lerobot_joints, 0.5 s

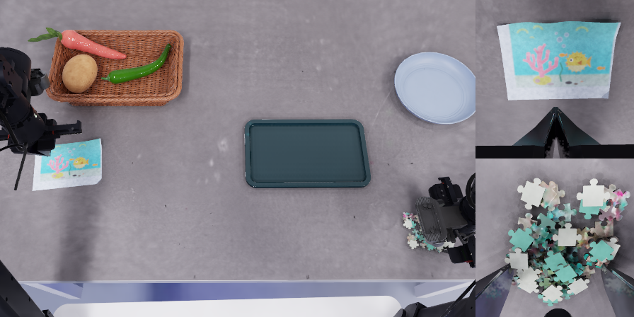R joints -32 89 48 -49 0 -127, 207 -432 14, -1 -1 -100, 100 9 -1, 74. L joints 8 110 93 -73 0 1, 356 344 100, -2 0 -100, 9 -100 0, 0. Camera -4 -3 848, 41 -2 -91, -3 -100 1
{"right_j1.pos": -31.7, "right_j2.pos": 88.8, "right_j3.pos": 48.4, "right_j4.pos": -48.7, "right_j5.pos": -0.1, "right_j6.pos": -126.7, "right_grip.pos": 84, "left_j1.pos": 7.9, "left_j2.pos": 109.5, "left_j3.pos": 92.8, "left_j4.pos": -73.4, "left_j5.pos": -0.3, "left_j6.pos": 1.5, "left_grip.pos": 0}

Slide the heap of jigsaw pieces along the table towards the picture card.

{"right_j1.pos": -28.1, "right_j2.pos": 87.1, "right_j3.pos": 46.8, "right_j4.pos": -48.8, "right_j5.pos": -0.4, "right_j6.pos": -123.3, "right_grip.pos": 78, "left_j1.pos": 7.9, "left_j2.pos": 109.5, "left_j3.pos": 92.8, "left_j4.pos": -73.4, "left_j5.pos": -0.3, "left_j6.pos": 1.5, "left_grip.pos": 0}
